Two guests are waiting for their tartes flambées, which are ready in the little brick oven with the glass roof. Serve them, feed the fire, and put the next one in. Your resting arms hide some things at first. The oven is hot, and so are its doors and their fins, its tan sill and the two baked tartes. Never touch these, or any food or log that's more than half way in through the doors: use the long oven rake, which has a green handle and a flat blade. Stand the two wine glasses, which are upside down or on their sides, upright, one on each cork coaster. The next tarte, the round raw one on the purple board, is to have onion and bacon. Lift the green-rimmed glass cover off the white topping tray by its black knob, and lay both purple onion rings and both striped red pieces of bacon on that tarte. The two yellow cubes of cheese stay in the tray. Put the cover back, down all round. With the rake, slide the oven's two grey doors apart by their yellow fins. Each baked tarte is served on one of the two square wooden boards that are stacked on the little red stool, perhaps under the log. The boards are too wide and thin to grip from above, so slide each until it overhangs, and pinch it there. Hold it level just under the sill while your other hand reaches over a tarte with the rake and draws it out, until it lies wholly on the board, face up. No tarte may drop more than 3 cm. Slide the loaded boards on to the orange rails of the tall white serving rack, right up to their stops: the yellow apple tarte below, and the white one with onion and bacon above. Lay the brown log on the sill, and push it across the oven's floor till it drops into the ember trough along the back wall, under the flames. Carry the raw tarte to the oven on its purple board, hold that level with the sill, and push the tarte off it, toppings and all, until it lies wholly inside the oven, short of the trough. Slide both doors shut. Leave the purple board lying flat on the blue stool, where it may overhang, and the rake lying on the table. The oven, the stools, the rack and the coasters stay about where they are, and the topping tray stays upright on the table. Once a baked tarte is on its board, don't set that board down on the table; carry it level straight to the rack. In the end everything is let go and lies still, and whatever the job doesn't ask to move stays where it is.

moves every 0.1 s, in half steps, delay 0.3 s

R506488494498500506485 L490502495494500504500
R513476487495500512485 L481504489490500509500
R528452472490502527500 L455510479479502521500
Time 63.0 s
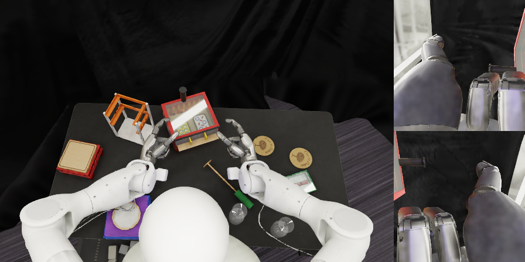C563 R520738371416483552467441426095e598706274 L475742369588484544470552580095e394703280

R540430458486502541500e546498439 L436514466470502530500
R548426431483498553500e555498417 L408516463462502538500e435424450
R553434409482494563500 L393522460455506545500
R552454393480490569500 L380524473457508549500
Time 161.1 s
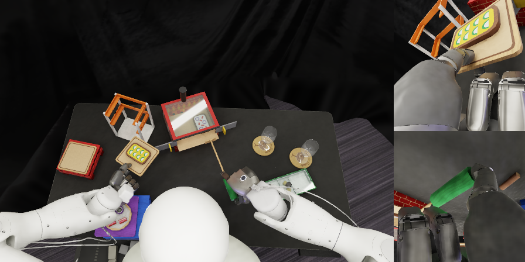C563 R530759323496599517530517406080e614695254 L428757343539506592502600493004e375675263

L457514519500488500499e500512498
L473510510500492500499
L488502507
hold
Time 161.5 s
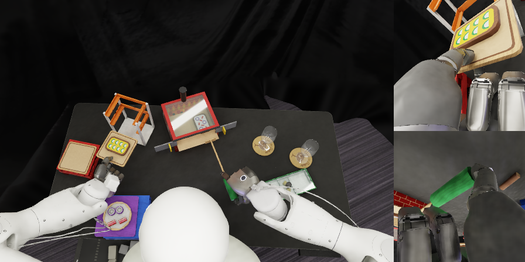C563 R530759323496599517530517406080e614695254 L414760349526506596503600493004e375676263

hold
hold
L503500510
L507500522
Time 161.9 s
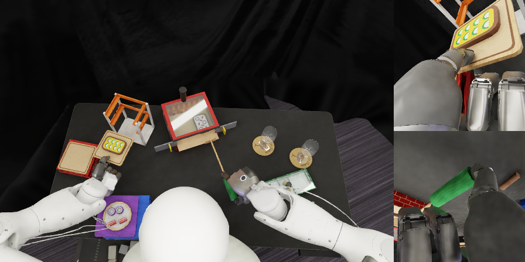C563 R530759323496599517530517406080e614695254 L412761350524506597503600493004e375677263

L514500533
L518502541
L521500545
L519500547
L519502549
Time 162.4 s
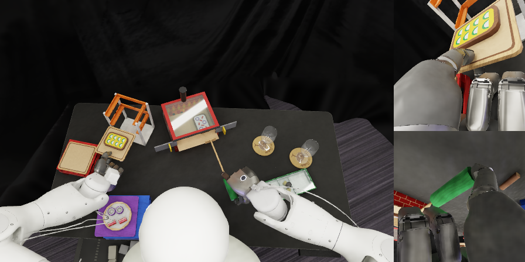C563 R530759323496599517530517406080e614695254 L414761356523506597503600493004e377677268

L521502551
L523500553
L523500553
L521502543
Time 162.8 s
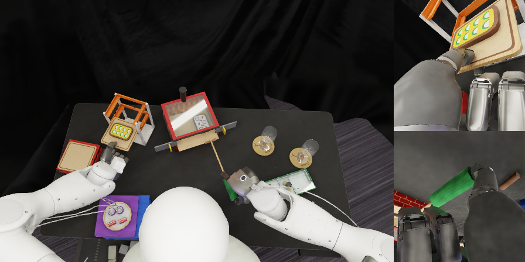C563 R530759323496599517530517406080e614695254 L418761367523506597503600493004e382679276

L516504533
L510506525
L509504519
L505502510
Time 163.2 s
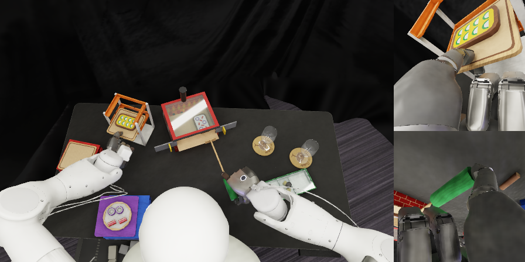C563 R530759323496599517530517406080e614695254 L422761378523506597503600493004e389681283

hold
hold
hold
L500500500500500502527
